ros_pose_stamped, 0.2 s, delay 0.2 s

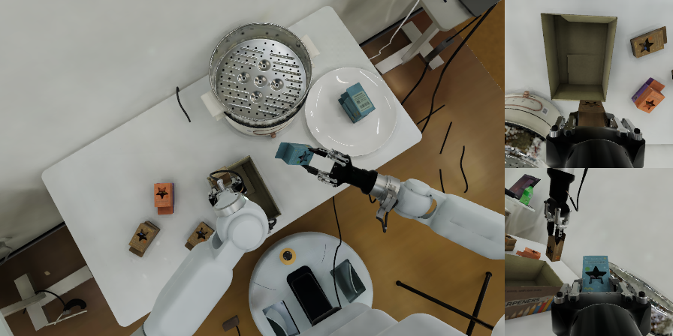R 455 -155 215, 81 58 -6, 53 -67 52, 46. L 513 76 204, 41 -2 -91, 5 100 0, 45. Camera 406 39 1059, 11 -6 -99, -52 -86 -1
right_pose: {position: {x: 0.4547, y: -0.1547, z: 0.2147}, orientation: {x: -0.608, y: -0.403, z: -0.684, w: 0.026}}
right_gripper: {position: 0.0461}
left_pose: {position: {x: 0.5132, y: 0.0757, z: 0.2040}, orientation: {x: 0.026, y: 0.977, z: -0.005, w: 0.211}}
left_gripper: {position: 0.0453}

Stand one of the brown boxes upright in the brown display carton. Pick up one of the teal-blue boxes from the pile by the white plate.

right_pose: {position: {x: 0.4545, y: -0.1540, z: 0.2146}, orientation: {x: -0.608, y: -0.403, z: -0.683, w: 0.027}}
right_gripper: {position: 0.0429}
left_pose: {position: {x: 0.5114, y: 0.0748, z: 0.1986}, orientation: {x: 0.023, y: 0.986, z: -0.006, w: 0.164}}
left_gripper: {position: 0.0428}
